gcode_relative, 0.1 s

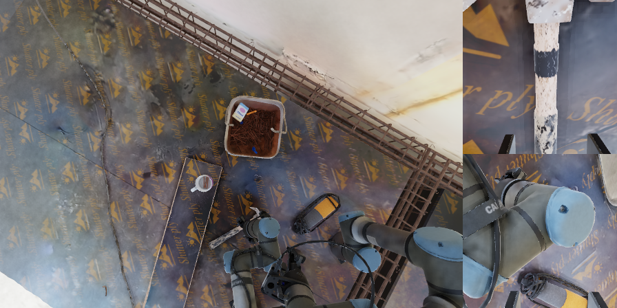R 302 2 471, 19 -17 -97, 58 -77 25, 55. L 370 116 86, -6 38 -92, -100 1 7, 60. Camera 637 19 1281, 7 -4 -100, -51 -86 0

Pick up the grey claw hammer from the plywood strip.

T1 G91 G1 X0.0 Y0.0 Z0.0 A0.0 B0.0 C0.0 S56.1
T2 G91 G1 X-0.2 Y0.7 Z-2.0 A0.0 B0.0 C0.0 S59.7
